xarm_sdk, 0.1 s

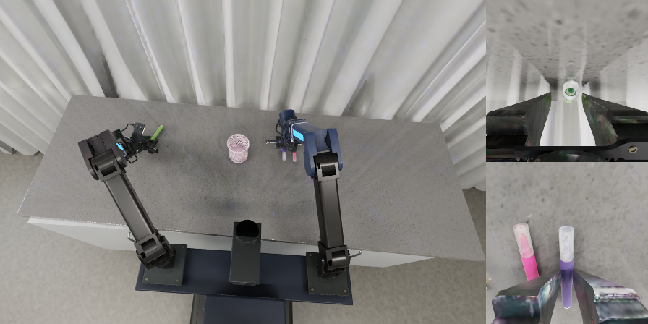R 500 -150 19, 24 0 -97, 1 100 0, 14. L 511 442 14, 75 -31 -59, 37 93 -3, 40. Camera -88 9 1015, 45 2 -89, 5 -100 1
right.set_servo_cartesian([499.6, -150.1, 19.5, 180.0, 13.9, 179.4])
right.set_gripper_position(141)
left.set_servo_cartesian([511.1, 442.3, 14.3, -177.2, 54.0, 160.6])
left.set_gripper_position(403)

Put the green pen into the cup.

right.set_servo_cartesian([502.6, -150.1, 14.5, 179.9, 14.5, 179.4])
right.set_gripper_position(0)
left.set_servo_cartesian([513.4, 443.5, 6.5, -178.3, 54.4, 159.3])
left.set_gripper_position(0)
